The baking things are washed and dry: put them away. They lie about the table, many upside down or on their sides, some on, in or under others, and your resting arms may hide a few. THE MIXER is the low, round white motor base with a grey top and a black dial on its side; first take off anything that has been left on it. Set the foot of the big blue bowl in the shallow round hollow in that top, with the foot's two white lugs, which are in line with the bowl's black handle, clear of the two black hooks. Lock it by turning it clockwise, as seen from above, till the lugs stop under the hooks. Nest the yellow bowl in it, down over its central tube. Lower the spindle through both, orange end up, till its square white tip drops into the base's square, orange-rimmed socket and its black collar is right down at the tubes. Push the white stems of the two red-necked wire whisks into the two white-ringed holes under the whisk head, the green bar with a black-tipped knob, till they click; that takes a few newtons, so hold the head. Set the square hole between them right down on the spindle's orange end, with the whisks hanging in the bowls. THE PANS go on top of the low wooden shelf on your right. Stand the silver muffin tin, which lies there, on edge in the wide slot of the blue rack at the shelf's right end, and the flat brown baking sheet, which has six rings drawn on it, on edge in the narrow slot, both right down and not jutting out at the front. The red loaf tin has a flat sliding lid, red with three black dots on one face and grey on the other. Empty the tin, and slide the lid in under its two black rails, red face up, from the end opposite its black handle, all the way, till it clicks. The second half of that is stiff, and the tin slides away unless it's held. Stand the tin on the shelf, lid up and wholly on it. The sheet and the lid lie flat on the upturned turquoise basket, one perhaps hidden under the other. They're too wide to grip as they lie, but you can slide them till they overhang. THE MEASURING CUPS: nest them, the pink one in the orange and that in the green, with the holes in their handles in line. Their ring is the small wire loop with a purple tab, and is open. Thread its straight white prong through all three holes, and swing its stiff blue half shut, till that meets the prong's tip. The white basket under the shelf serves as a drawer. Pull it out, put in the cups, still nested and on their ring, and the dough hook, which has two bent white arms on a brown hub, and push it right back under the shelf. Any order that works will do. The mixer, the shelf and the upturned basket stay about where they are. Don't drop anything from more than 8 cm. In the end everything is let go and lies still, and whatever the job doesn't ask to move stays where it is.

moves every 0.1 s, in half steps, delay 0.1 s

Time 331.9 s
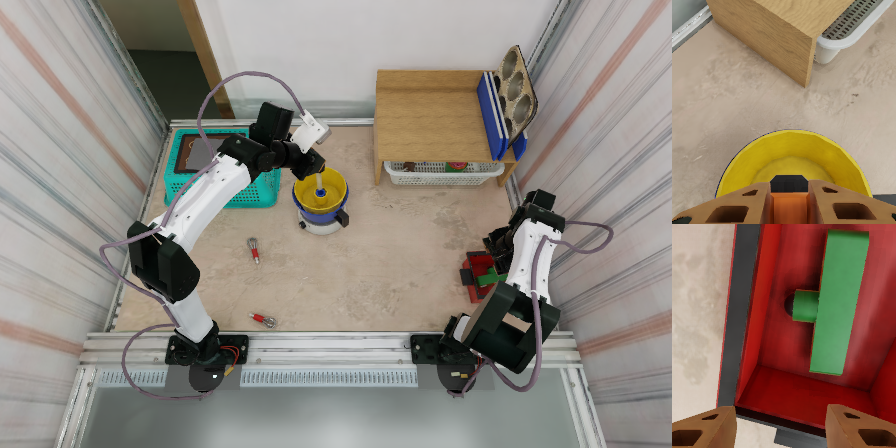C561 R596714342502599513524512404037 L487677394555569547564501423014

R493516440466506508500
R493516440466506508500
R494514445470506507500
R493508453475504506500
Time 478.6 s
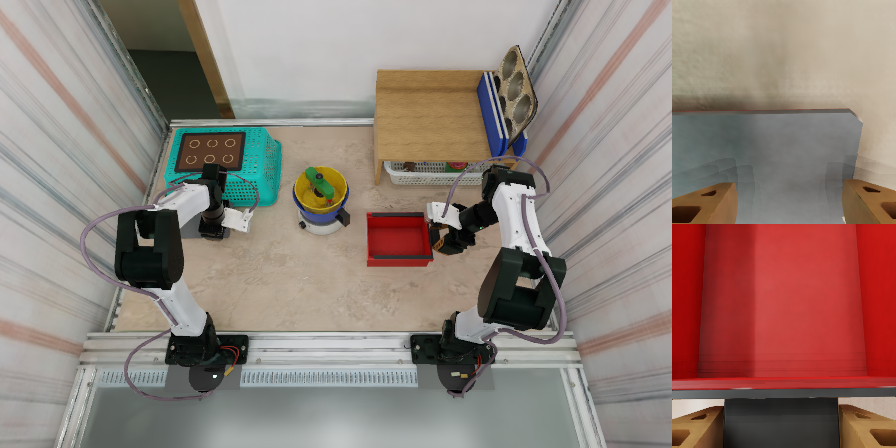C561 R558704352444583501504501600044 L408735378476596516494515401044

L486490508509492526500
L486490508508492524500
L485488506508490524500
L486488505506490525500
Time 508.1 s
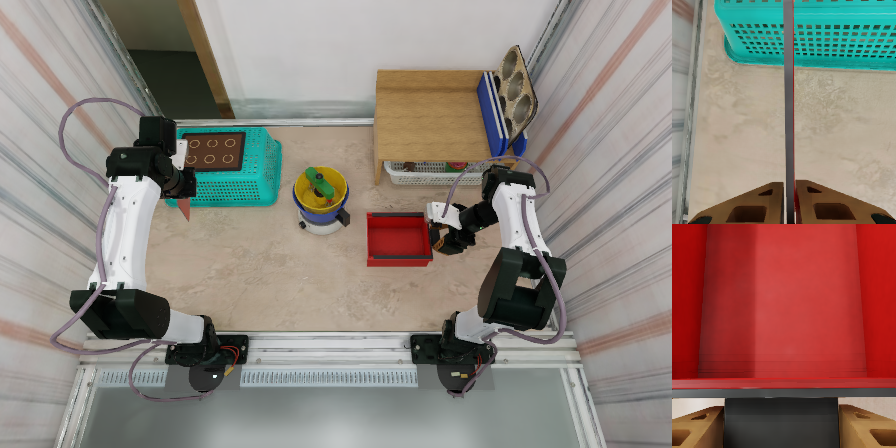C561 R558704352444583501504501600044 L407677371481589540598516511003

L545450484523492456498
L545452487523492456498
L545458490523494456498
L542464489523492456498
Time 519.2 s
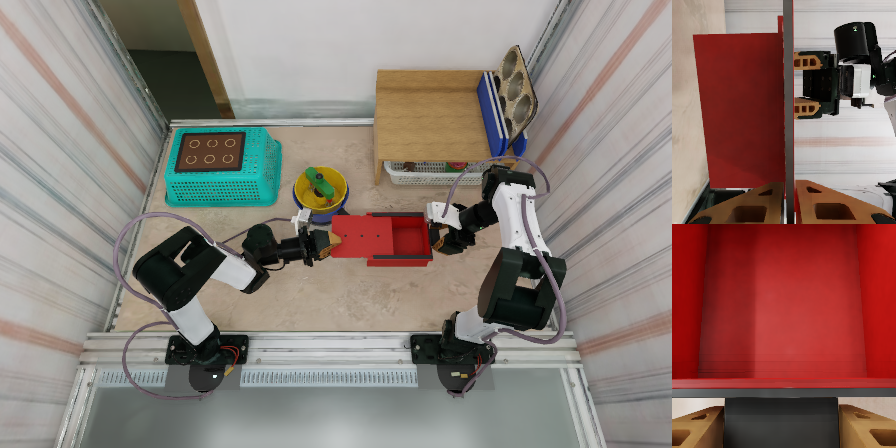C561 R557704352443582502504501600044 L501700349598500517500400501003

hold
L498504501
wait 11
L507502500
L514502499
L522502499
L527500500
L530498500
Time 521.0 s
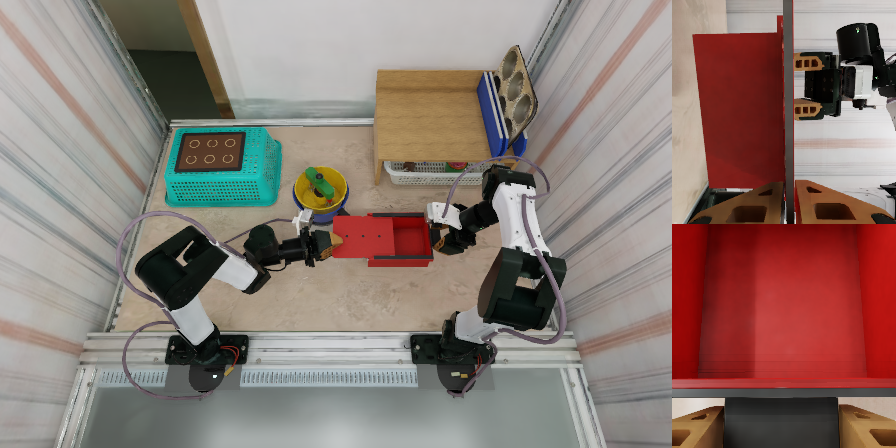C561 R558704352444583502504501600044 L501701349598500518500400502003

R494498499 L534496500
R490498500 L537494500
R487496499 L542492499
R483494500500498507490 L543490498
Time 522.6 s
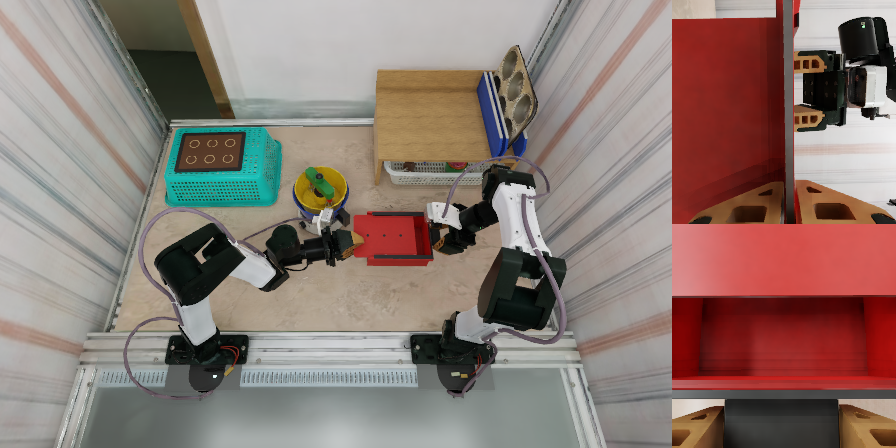C561 R558704353444583502504500600044 L514700349598499518499400500003

L509504499
L509504499
L507506500
L504506499
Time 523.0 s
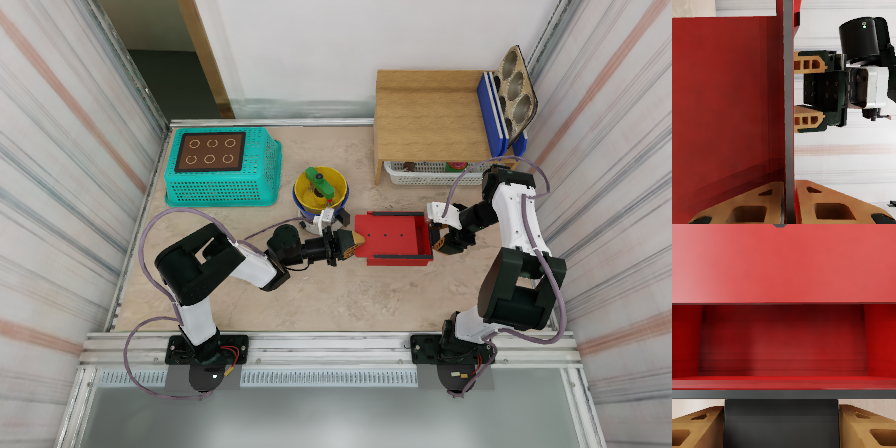C561 R558704353444583502504500600044 L515700349598499518499400500003

L502506499
L502506499
L500506500
L500506500
L499506498
L499506498
L499506498
L499504498
L500504500
L500504500
L500504500
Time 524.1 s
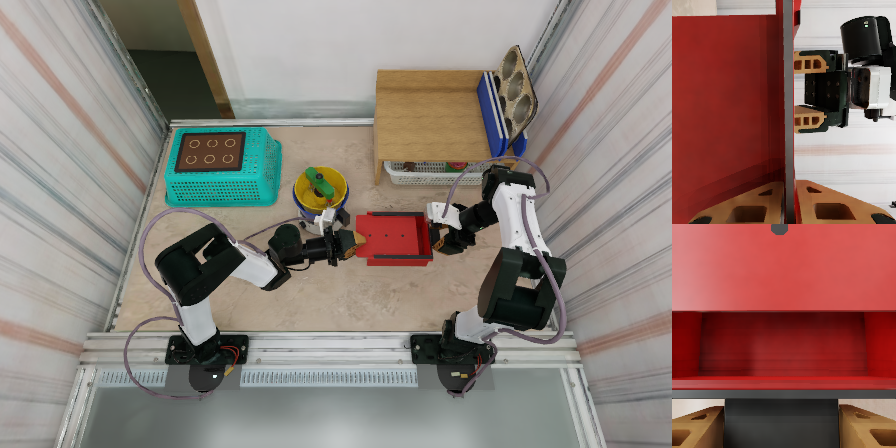C561 R558704352444583502504501600044 L515700349598500518500400501003

L499504498
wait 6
L500504500499500498514
L500504500499500498514
L500502500499500498511
L497492500
L497492500
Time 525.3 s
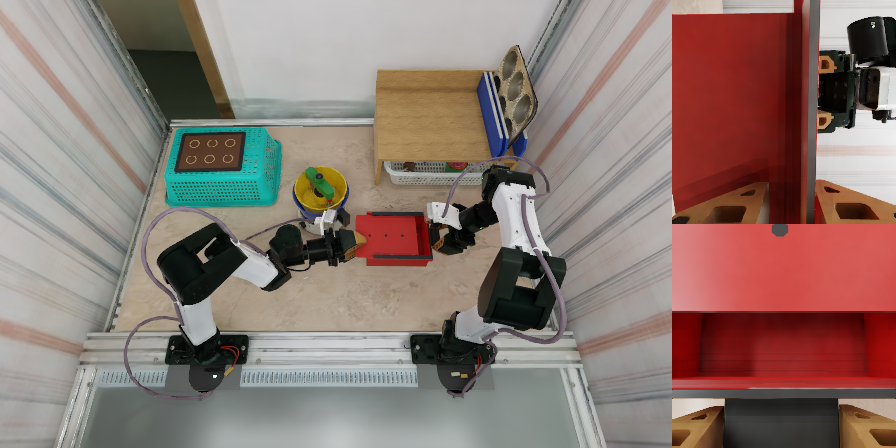C561 R557704352443582502504501600044 L516702349598501518501400501015

L497492500
L484492502
L474492504
L466492505
L470490502
L471486501
L473482500
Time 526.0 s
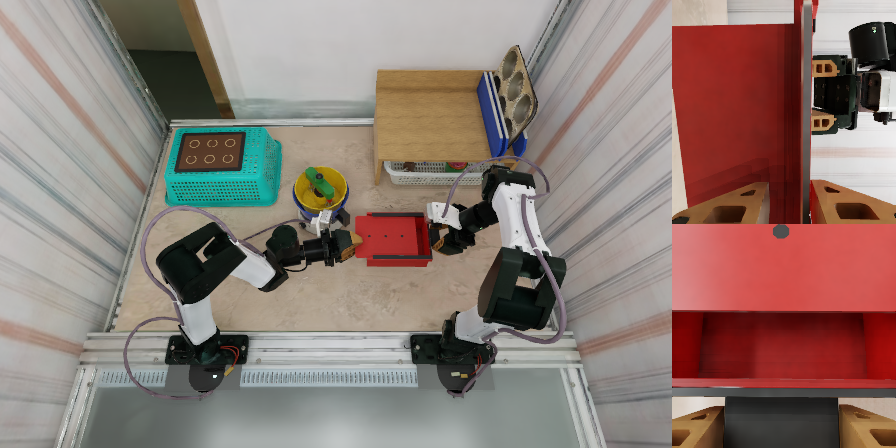C561 R557704352443582501504501600044 L513703350598502519501400502016

L470480500502504496500
L470478500504504495500
L472474498504504495500
L475472496505504494500
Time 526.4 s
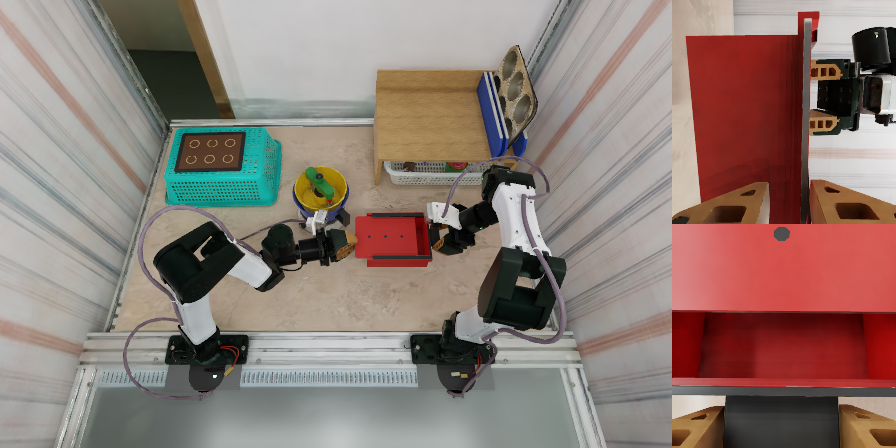C561 R557704352443582501504501600044 L510704350598503519502400503016

L479470495505504494500
L485470493505504494500
L490468493505504494485
L491466494507504492485
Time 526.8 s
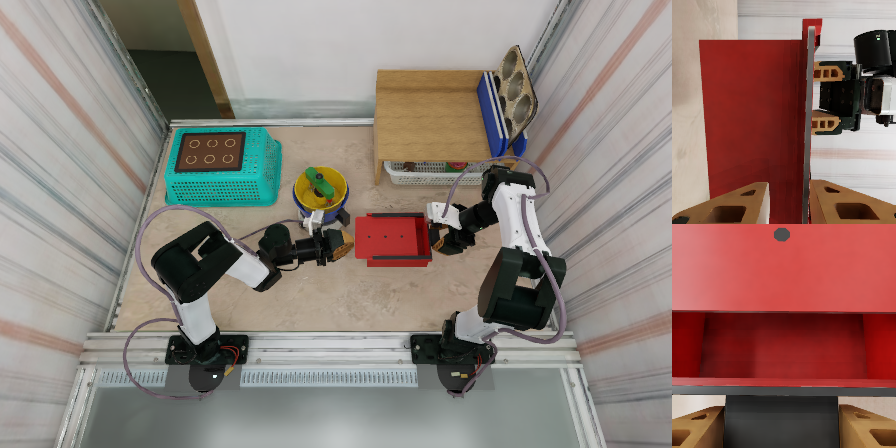C561 R557704352443582501504501600044 L508705351598504519503400504010

L491466494506504491500
L491466494507504492500
L494470495505504494500
L496476495505502494500
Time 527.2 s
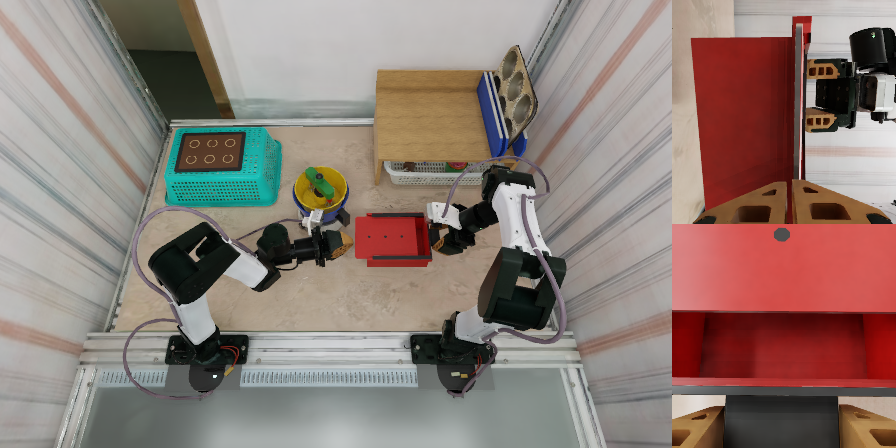C561 R557704352443582501504501600044 L508703350598502518502400502000

L498490497
L500498500
hold
hold
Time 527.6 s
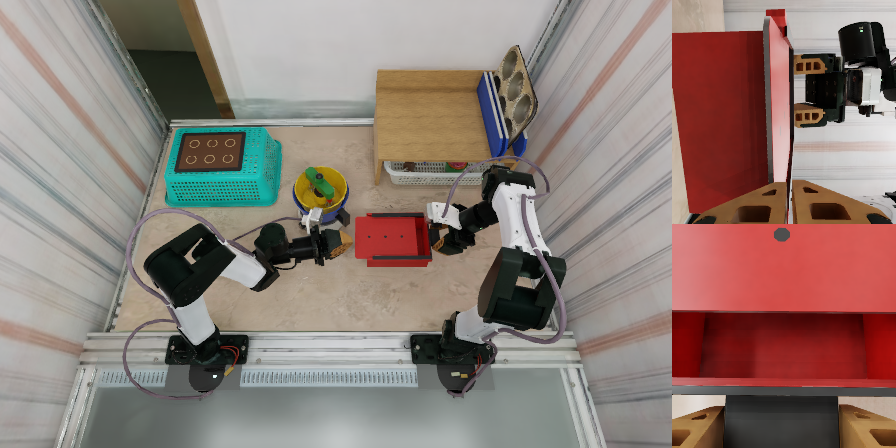C561 R557704352443582501504501600044 L507701350598500517500400501000

hold
hold
hold
hold
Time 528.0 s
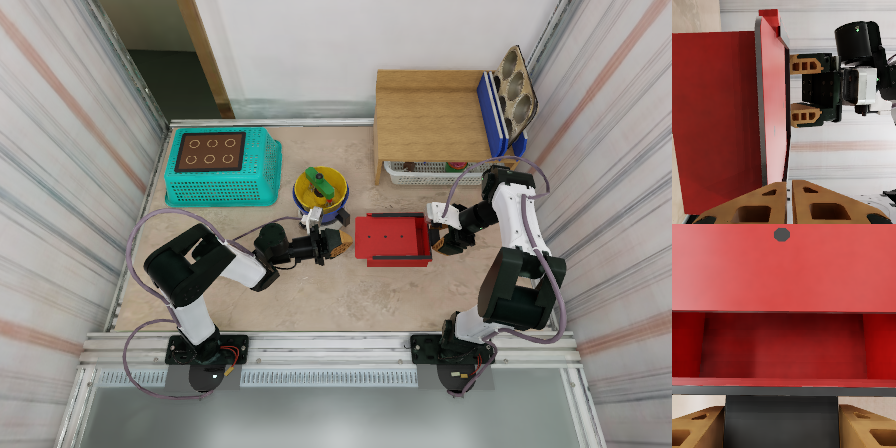C561 R557704352443582501504501600044 L507700350598499517499400500000

L501504502
L501504502
L501510502
L501514502
L501522502
L502528503
L504526502
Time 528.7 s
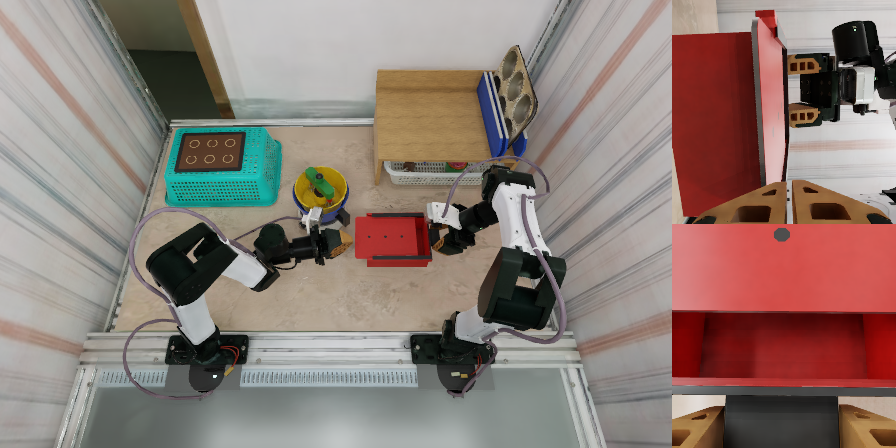C561 R557704352443582501504501600044 L507700350598498517498400500000

L508520501
L512512499
L514510499
L518506501
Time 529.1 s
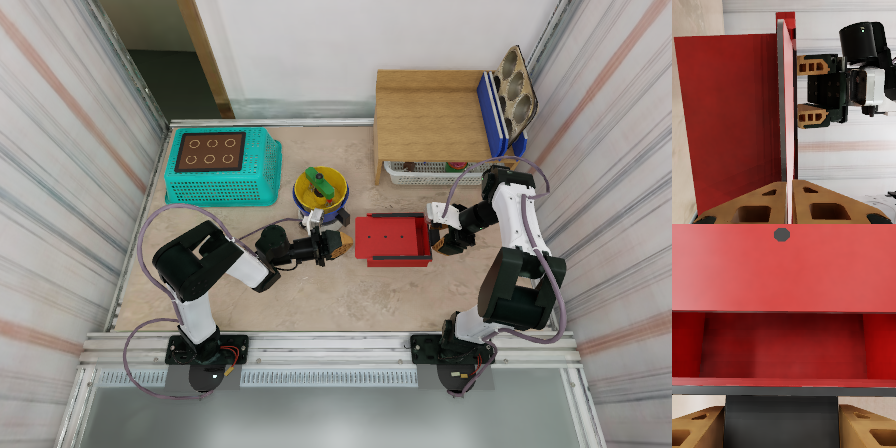C561 R557704352443582501504501600044 L508703350598499517499400500000

L524506502
L524504505
L526502508
L527500510
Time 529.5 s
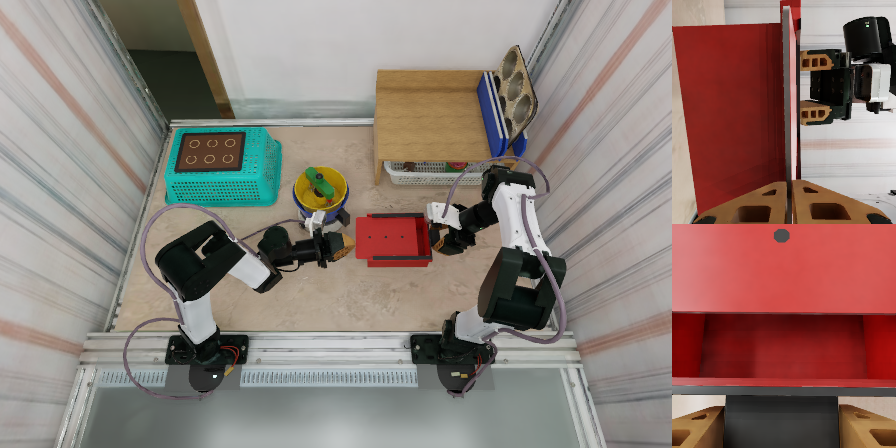C561 R558704352444583501504501600044 L509703349599499517499400501000

L526500508
L528502507
L530504508
L529504506
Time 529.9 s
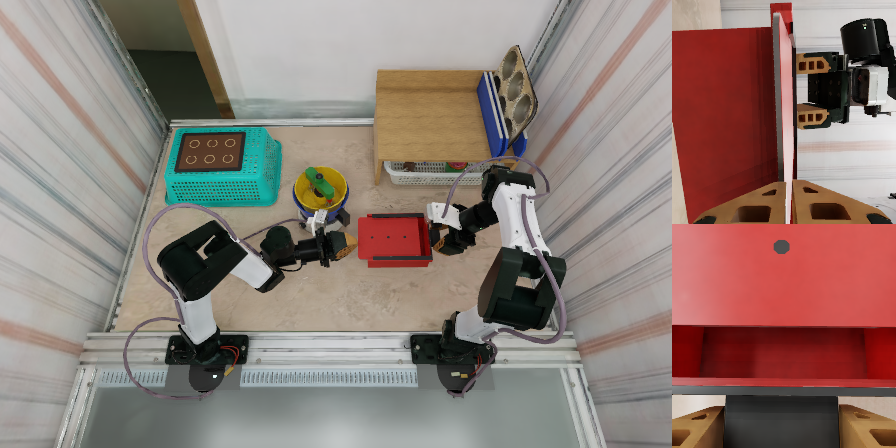C561 R558704352444583501504501600044 L511702349598498517498400500000

L529506506
L529510506
L526514506496498505500
L528518507495498506500
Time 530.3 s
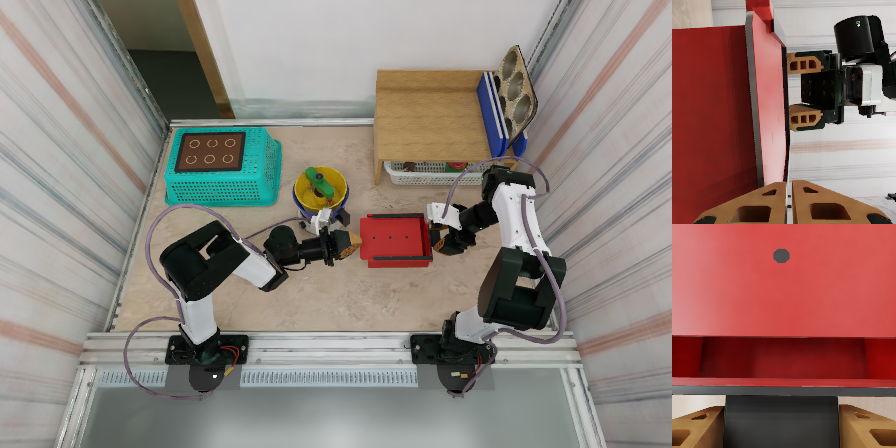C561 R558704352444583501504501600044 L514700349599496517497400498000

R497496502 L529520506493498508500
R497496502 L528522507493498508500
R496496501 L524524505493498508500
R496496501 L519528506491498509500
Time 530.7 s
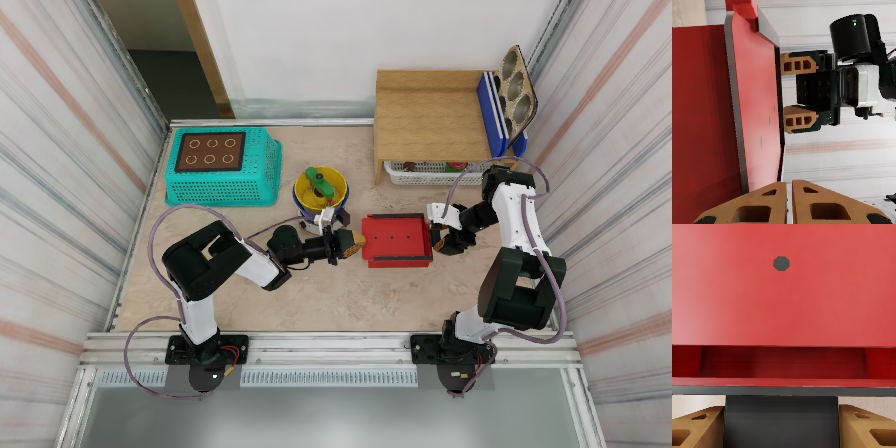C561 R558704352445583501504501600044 L515700350598495517496400498000

R497496500 L516528505491498509500
R497496500 L516526505491498509500
R497496500 L516526505491498509500
R496496498 L512526503493500508500
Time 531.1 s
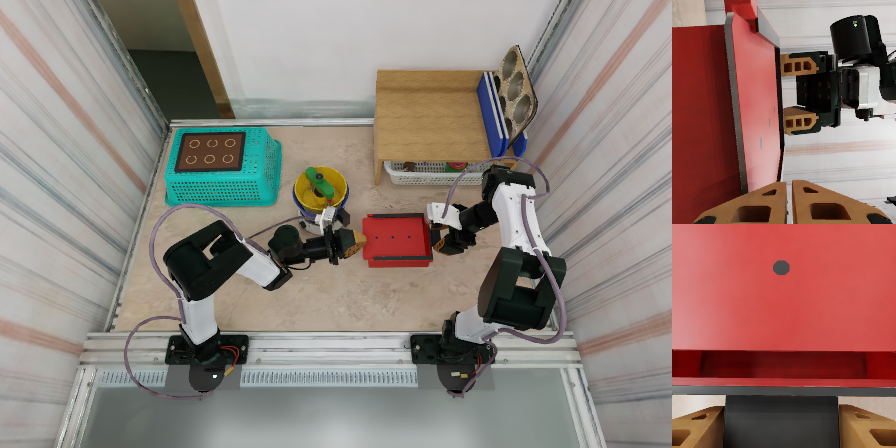C561 R558704352445583501504501600044 L517700350598496517496400498000

R496496498 L507526502493500508500
R494496499 L503522500495500506500
R494496499 L502516499496500505500
R494496499 L500510500
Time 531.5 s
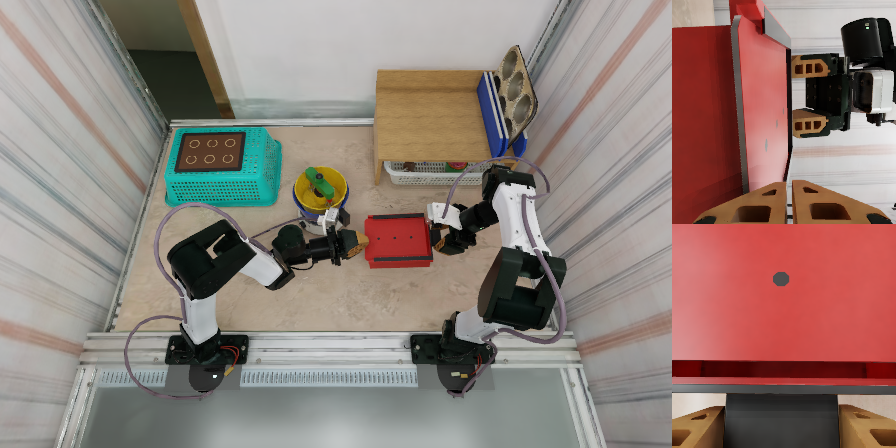C561 R558704353445584502504501600044 L517702350598498517498400500000

R494496499 L500506500
R494496499
R494496499
R496496498
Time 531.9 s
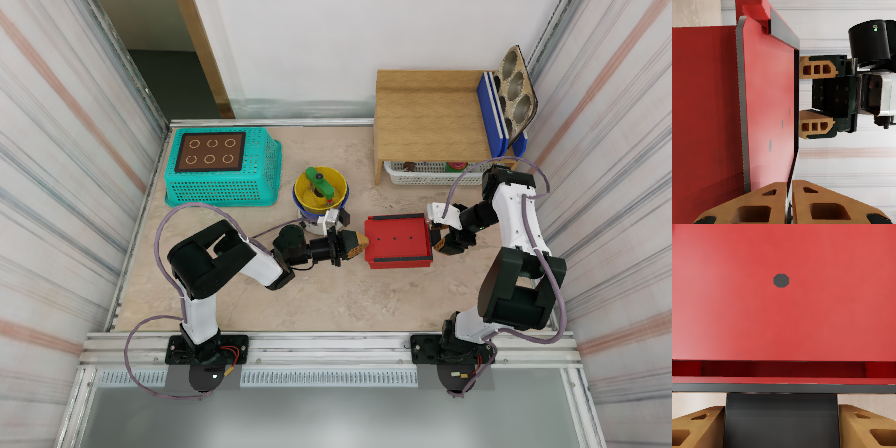C561 R558704353445583502504501600044 L517703350598500518499400501000

R496496498
R496496498 L499496498
R496498498 L499494498
R496498498 L499494498
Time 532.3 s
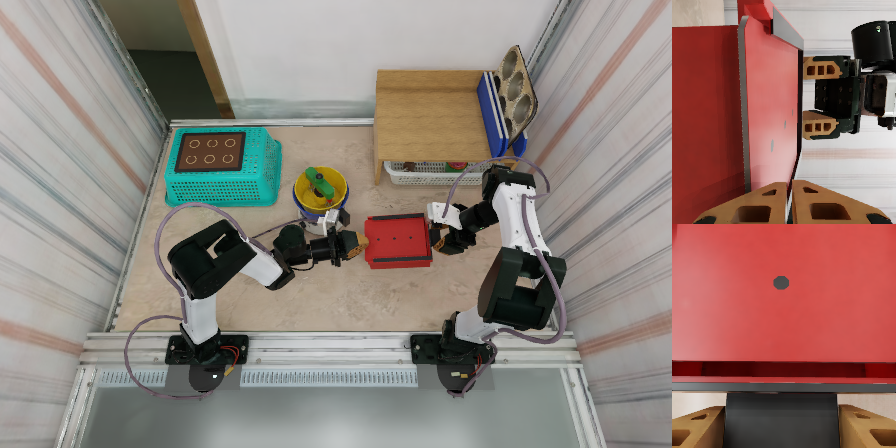C561 R558704353444583502504500600044 L517704350598500518500400502000

L499494498
L499494498
L499494498
L499494498
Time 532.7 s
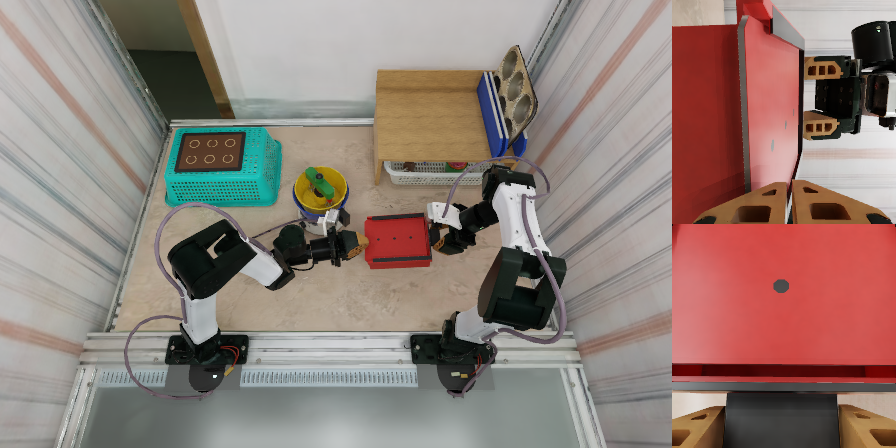C561 R558704353444583502504500600044 L517704350598500518500400502000

L499494498
L500494500
L500494500
R509500499 L500494500
R514498499 L500494500
R516498498 L500494500
R520498497
R524500499
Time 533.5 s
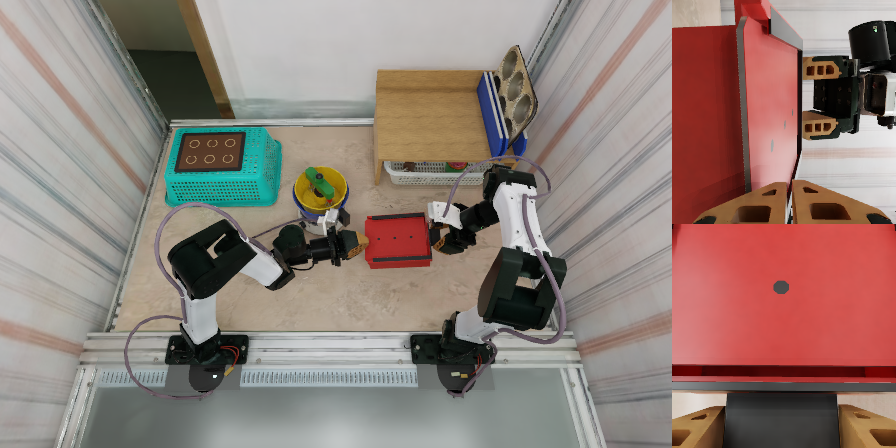C561 R558703352443582502504501600044 L517703350598499518499400501000

R526502501
R523504501500498500490
R520504500500498503490
R518504501501498504490
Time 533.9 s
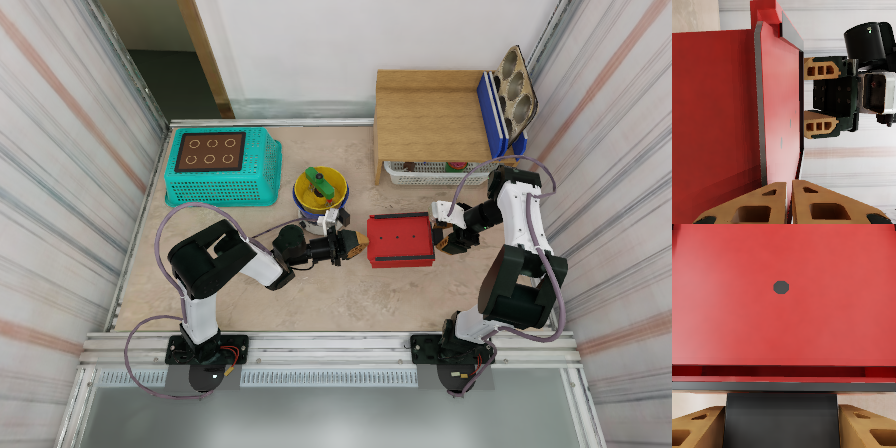C561 R559702352441581502505501600044 L517703350598499518499400500000

R514504502500498507490
R511504502
R510504500
R509502499
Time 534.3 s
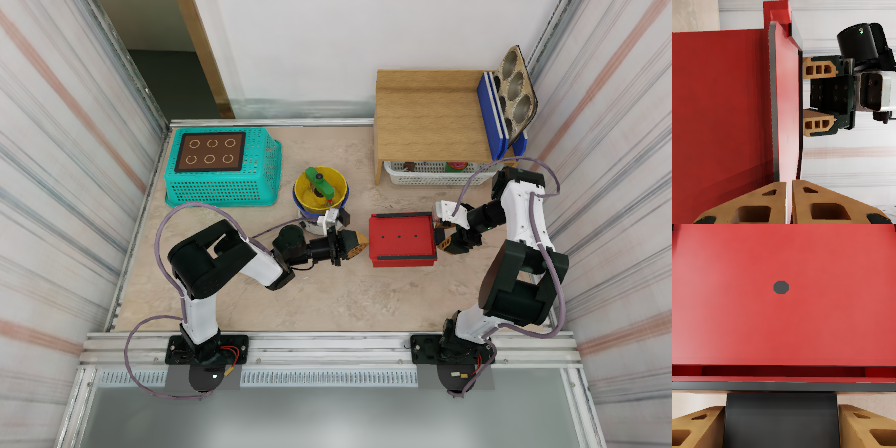C561 R560703352439579502504501600044 L517703350598499518499400500000

R509502499
R509504499
R512508499
R514512499499498491490
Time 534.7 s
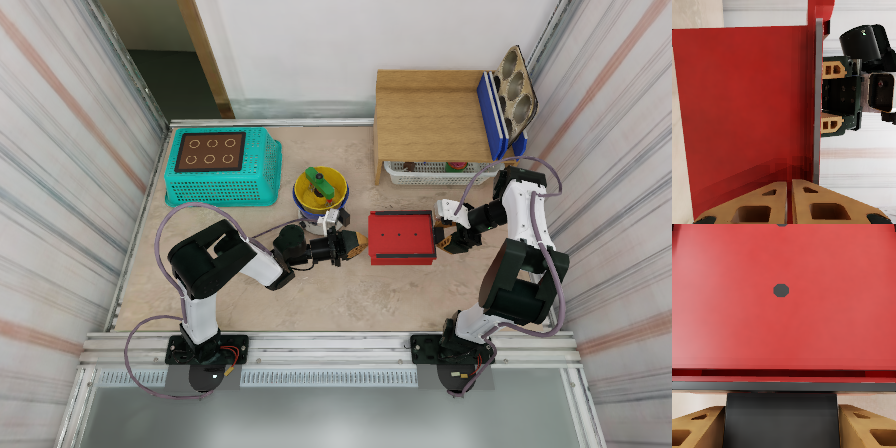C561 R559701352435576502505501600044 L517704350598500518500400501000

R514512499500498490490 L500496500
R514512499500498490490 L500496500
R513510501500498490490 L500494500
R510510500501498492490 L500496500
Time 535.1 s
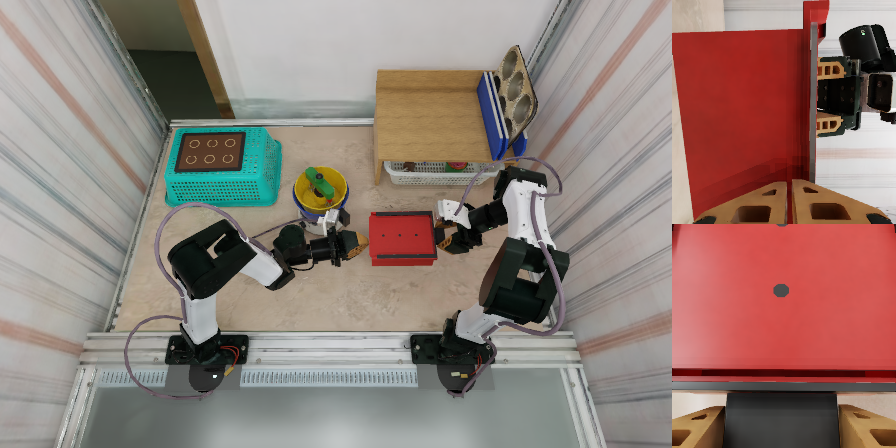C561 R560702352436577502504502600044 L517704350598500518500400501000

R507506502501498494490 L500496500
R505504504 L500496500
R504502505 L500496500
R502502506 L500496500
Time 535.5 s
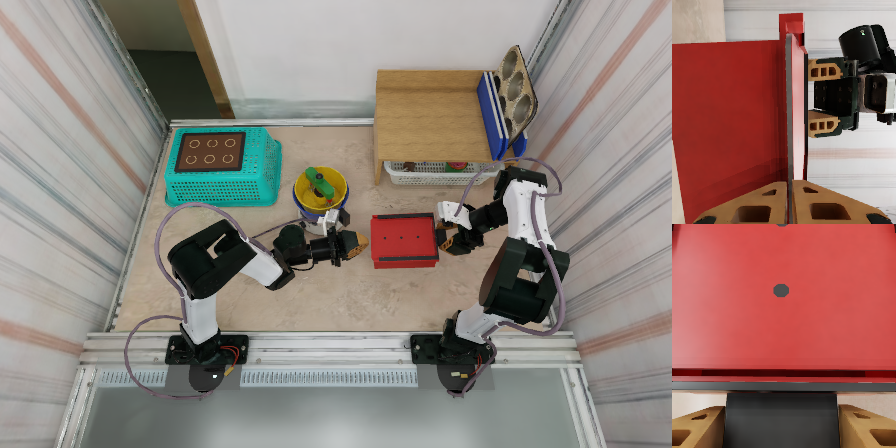C561 R561703352438578500504502600044 L517704350598500518500400501000

R501500504 L500496500
R499500506 L500496500
R501500504 L500496500
L500496500
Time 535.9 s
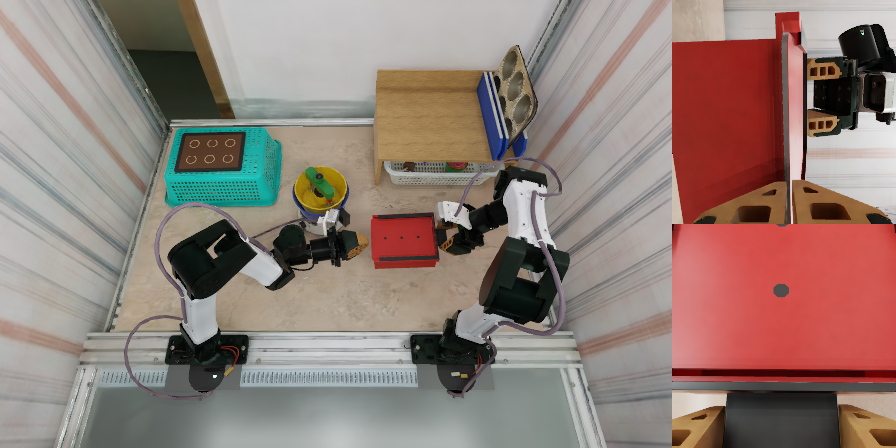C561 R561703352438579501503502600044 L517704350598500518500400501000

hold
hold
hold
hold
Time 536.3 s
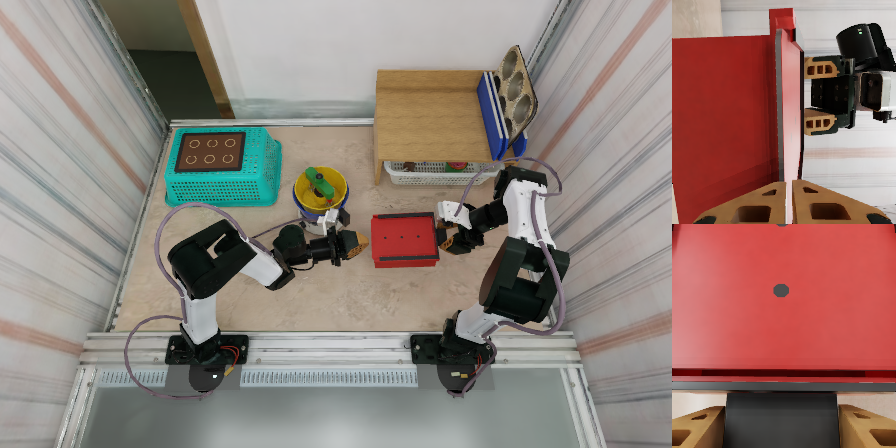C561 R561703352438579501503501600044 L517703350598499518499400501000

hold
R496498501 L500500497
R493498500 L502500496
R492498499500498500490 L502500493
R490498497 L504500492498502501500
R488498497500496500490 L502500493
R486496498 L502500493
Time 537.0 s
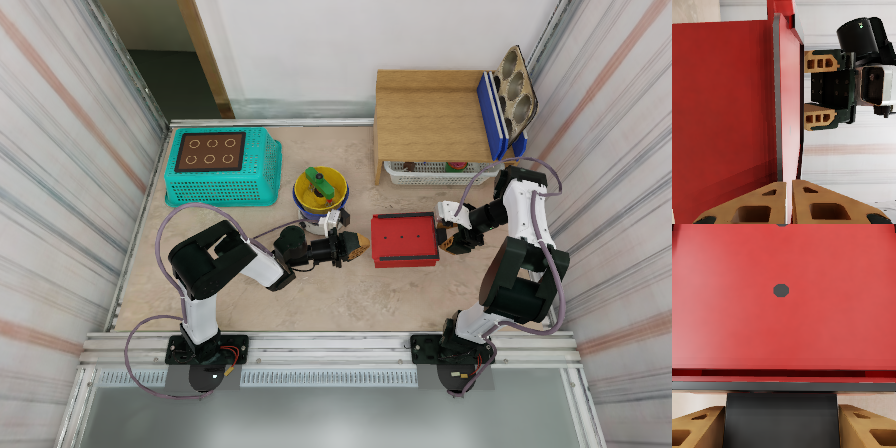C561 R561703352438579501503501600044 L518703349599499517499400501000

R485496496500494500490 L502500493
R485496496 L502500493498502501500
R485496496500494500490 L502500493
R485496496 L502500493
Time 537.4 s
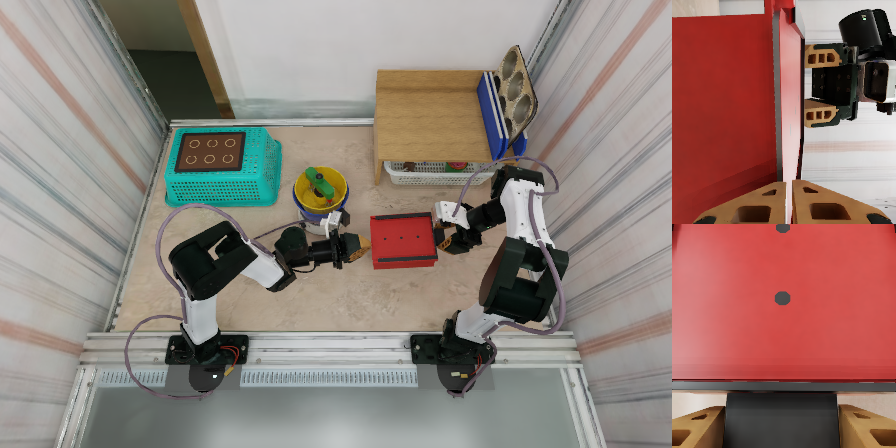C561 R560703352438579500501501600044 L519703348599499515499400501000

R488496497 L502500496
R488496497 L502500496
R489496495
R489496495
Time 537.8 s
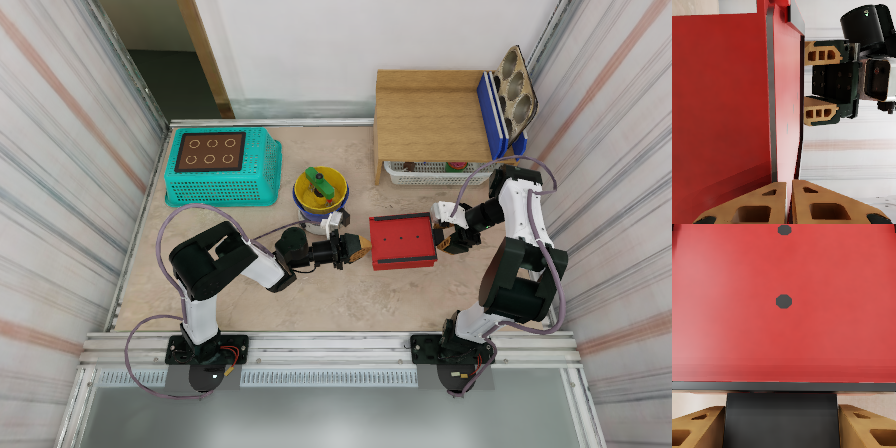C561 R560703352439579499499501600044 L519703347599499515499400501000

R489496495
R489496495
R489496495
R491494494
R494494495
R494494495
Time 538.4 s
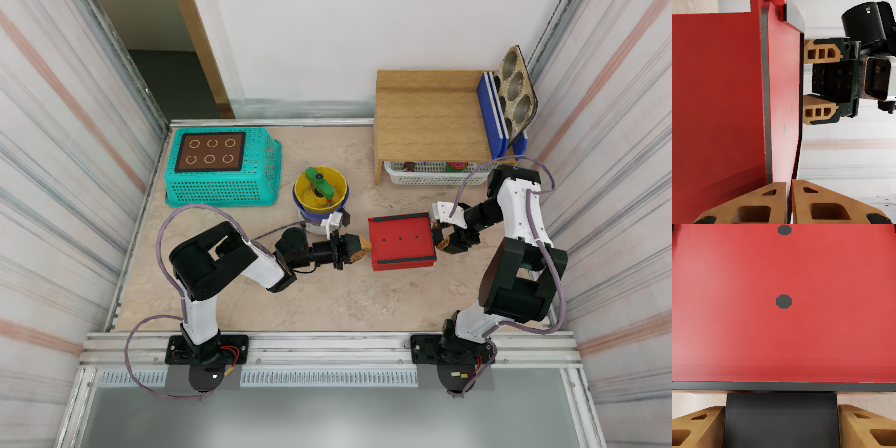C561 R559703353440580499498500600044 L519703347599499515499400501000

R494494495
R494494495
R494494495
R494494495
R494496495
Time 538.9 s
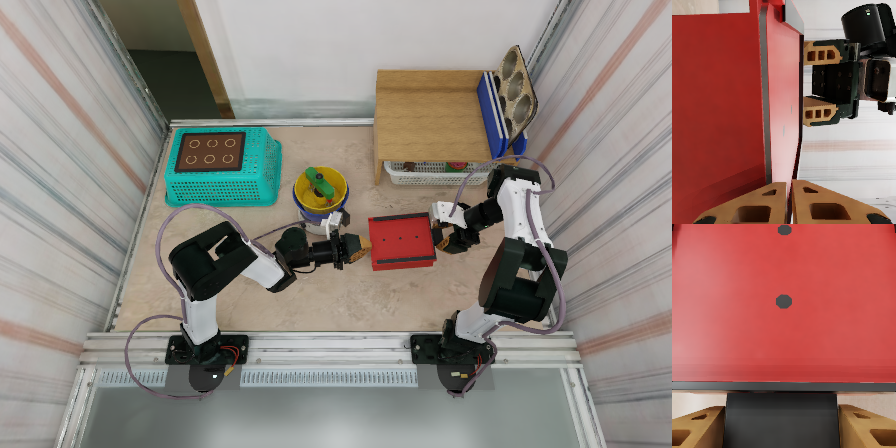C561 R559703353440580499499500600044 L519703347599499515499400501000

R494496495
R495498496
R495498496
R495498496 L500504500
R495498496
R496498495
R495498496
R495498496 L500504500
R495498496
R496498495
R504494502 L475492496
R511492509 L451480491
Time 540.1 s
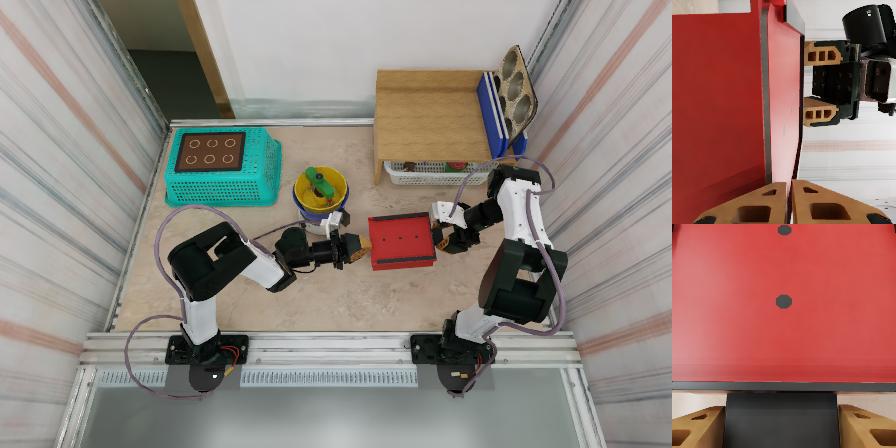C561 R559703352440580499499500600044 L519702347599499515499400501000

R515480524498514504490 L430462489
R524476542503524500490 L423454490
R534486547506524491490 L441456494
R540492548505528486490 L449448491502506499500
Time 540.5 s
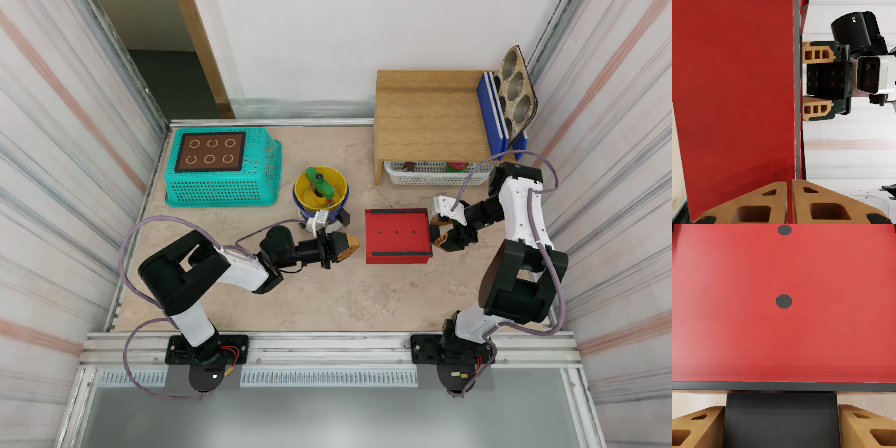C561 R556698353433574501505503600044 L510696346598500518500400501000

R541494549505530484490 L452450488500508503500
R542488554509534481490 L445442489500506503500
R543490553515526479490 L457458489500506503500
R545486559519528476490 L452474503500504510500
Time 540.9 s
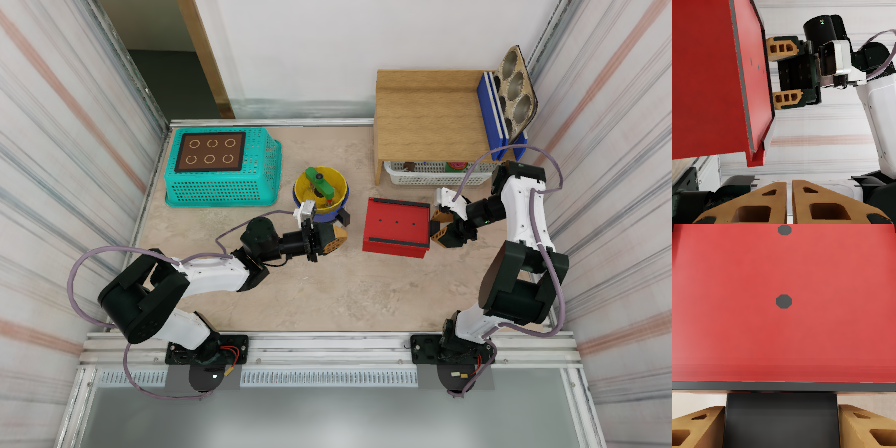C561 R556695354431572505518511598044 L503684346598498518498400499000

R547486567519532476490 L445490520499502518500
R549482573521536475490 L430478534502500523500
R548478579524538475490 L433472544511500525514
R549476583524540475490 L437482549516502528508
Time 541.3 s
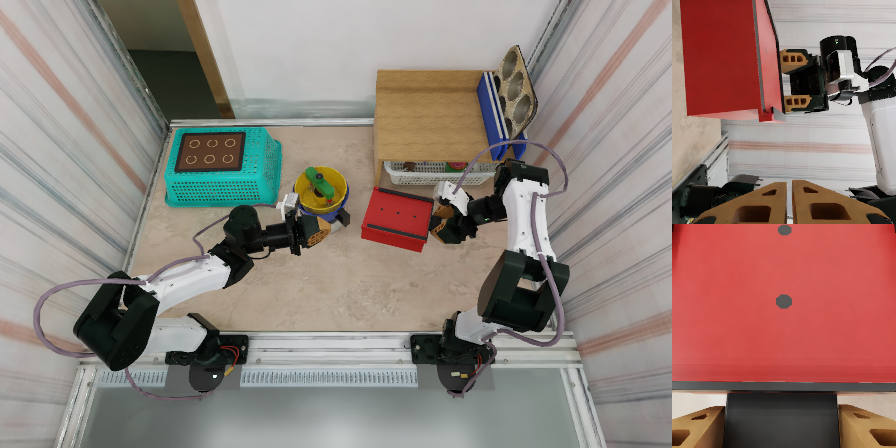C561 R556692357433573514534513593044 L492680352597507522507400502003

R549474588526540474490 L439508552512504533505
R549480581526530474490 L458518531509506526500
R547478585528530474490 L458516531509506526507
R549476588527534473490 L456518537510506527507
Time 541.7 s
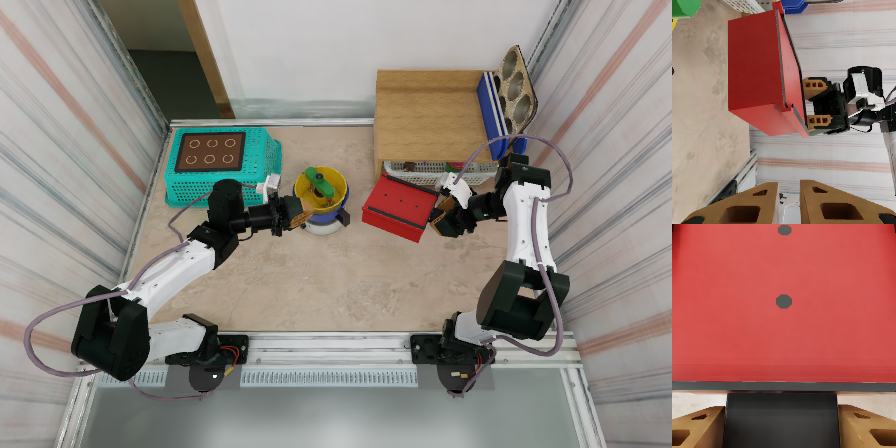C561 R556690360435573521546516587044 L484681359595519526520402500008

R550472595529538472490 L444512556512504531500
R551474589530530470490 L456510545512504523500
R555474596531534468490 L457518539511506525508
R558472603532538466490 L454522541509506526508
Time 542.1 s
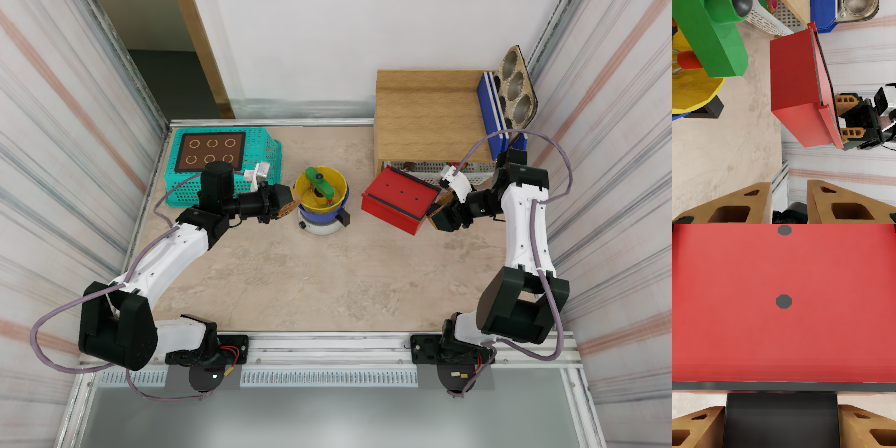C561 R556688363437573526556520580044 L476682367590531529534406497015

R559468611534542465490 L442516560511502529505
R560466605537534466490 L454510546511502522500
R561464614538538464490 L455512543511502525509
R563462623538540464490 L451518551510500527508
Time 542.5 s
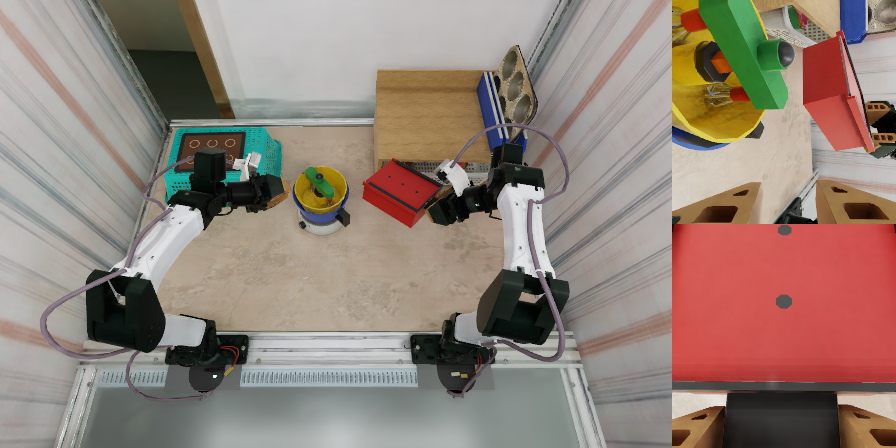C561 R555688367441575531566522572044 L469684374585542531545411495023

R561458634540544463490 L436518572512496531505
R564458624541538465490 L449516555511498525500
R566460613542532466490 L468516531506500515500
R567464625541536468490 L466514535507500517508
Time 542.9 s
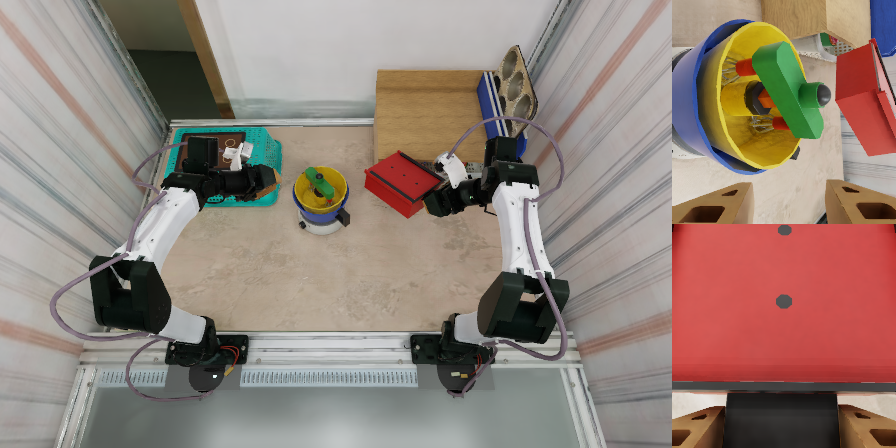C561 R555687372447577536574521564044 L461685382579551535556417494029

R564464642541540468490 L450512557509498523508
R562464638542536466490 L453508557510498520505
R565462626542530466490 L467510539508500514500
R566458635544536468490 L464514536507500517500
